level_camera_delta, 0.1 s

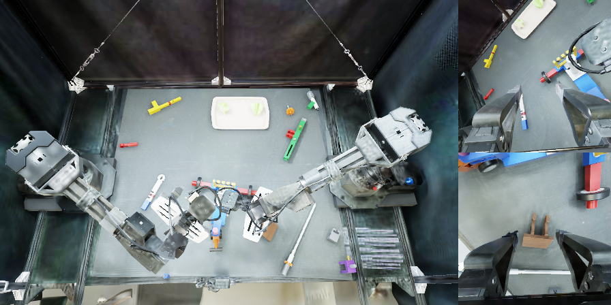R 94 893 177, -8 100 5, 36 -2 93, 49. L -92 750 215, 19 59 78, 73 45 -51, 49. Camera 974, 1 91 42, 100 -2 0

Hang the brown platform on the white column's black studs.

R503506503498514499501 L510506492507498486499
